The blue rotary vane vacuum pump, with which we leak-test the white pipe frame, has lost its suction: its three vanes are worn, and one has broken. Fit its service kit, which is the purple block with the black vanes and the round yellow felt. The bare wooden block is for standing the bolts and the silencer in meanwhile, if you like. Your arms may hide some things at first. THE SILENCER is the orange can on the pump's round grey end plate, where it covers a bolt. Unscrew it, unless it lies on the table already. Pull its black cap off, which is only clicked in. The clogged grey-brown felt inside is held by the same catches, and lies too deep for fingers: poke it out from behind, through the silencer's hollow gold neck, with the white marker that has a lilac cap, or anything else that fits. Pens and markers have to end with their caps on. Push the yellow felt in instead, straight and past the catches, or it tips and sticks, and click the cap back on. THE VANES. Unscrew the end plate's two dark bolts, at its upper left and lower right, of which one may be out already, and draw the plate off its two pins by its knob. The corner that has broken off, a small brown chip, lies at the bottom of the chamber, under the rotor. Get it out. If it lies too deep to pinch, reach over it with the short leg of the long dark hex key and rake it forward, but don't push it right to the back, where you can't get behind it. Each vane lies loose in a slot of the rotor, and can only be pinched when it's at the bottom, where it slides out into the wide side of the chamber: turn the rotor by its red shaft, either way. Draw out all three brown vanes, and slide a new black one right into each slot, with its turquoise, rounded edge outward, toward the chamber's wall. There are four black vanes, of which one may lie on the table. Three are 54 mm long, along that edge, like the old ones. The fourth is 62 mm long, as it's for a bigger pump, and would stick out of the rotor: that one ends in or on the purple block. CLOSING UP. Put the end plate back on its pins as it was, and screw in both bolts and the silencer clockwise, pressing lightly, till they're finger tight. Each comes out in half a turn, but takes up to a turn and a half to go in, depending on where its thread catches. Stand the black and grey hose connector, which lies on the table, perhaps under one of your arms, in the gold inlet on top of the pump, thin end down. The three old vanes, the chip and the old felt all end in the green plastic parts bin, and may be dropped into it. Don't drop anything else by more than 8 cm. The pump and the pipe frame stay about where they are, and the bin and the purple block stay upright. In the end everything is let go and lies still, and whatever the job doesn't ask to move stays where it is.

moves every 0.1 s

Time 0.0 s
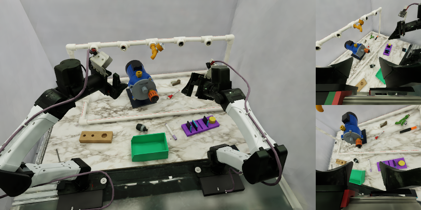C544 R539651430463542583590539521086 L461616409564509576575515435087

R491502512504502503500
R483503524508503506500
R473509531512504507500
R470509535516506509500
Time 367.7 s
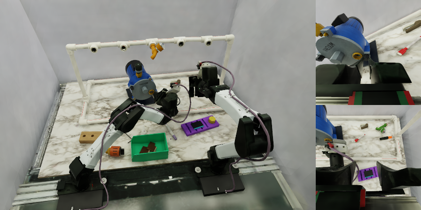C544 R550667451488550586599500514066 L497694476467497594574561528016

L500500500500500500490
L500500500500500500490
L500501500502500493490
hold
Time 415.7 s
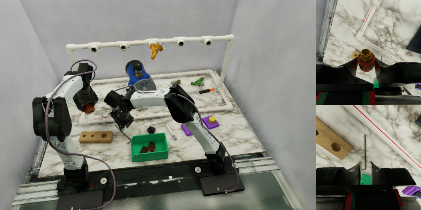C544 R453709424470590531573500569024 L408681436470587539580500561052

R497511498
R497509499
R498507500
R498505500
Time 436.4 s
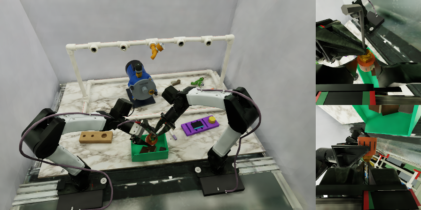C544 R494678383434563459574546451005 L493687386589535471458538418052

L499504502
L499504501
L500503500
L500503500
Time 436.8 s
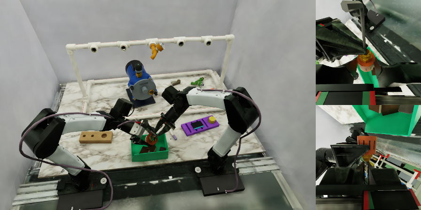C544 R494678383434563459574546451005 L493687386589536472458538418052

L499503500
L499502499
hold
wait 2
R503489494
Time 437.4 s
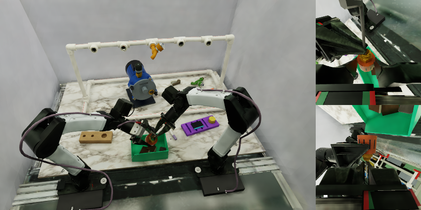C544 R494678383434563459574546451005 L493688386589537472458538417052

R505480488
R507470484
R507462481
R506459482
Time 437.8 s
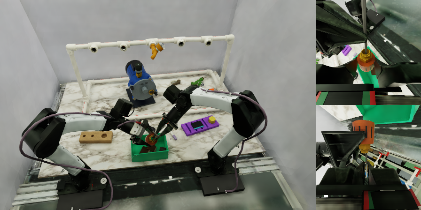C544 R496672379435562457575545451005 L493688386589537472458537417052

R505459483
R506461483
R506462483
R505471489
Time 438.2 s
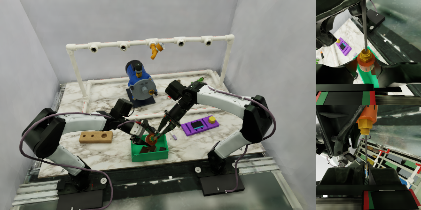C544 R498662373434561457574546451005 L493688386589537472458537417052

R502481495
R501491500
R500494501
R499494502
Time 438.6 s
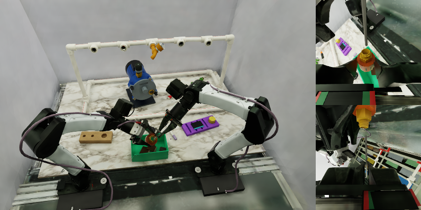C544 R499660372435562456575544450005 L493688386589537472458537417052

R498494502
R498494502
R499495502
R500497502
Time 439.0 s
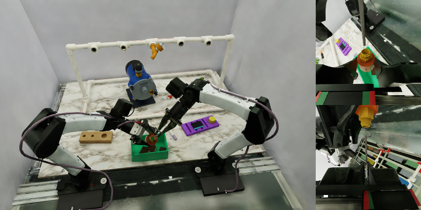C544 R498659372434562458574545451005 L493688386589537472458537417052

hold
hold
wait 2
R513507505503500496496
R525514510507500493496
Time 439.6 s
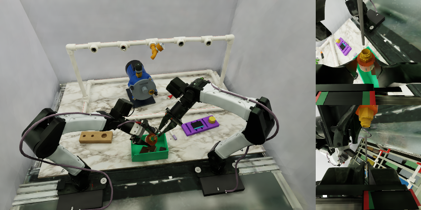C544 R500659373435564459575545451005 L493688386589537472458537417052

R527515511507501492496
R533518511509500490496
R537521510510499489496
R543524512511499487496
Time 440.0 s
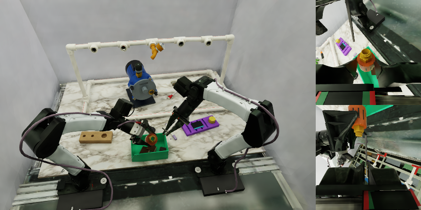C544 R508663377439572467577542452005 L493688386589537472458537417052

R536521509510498489496
R537523507509497488496
R539526507509497487496
R545529511510499486496
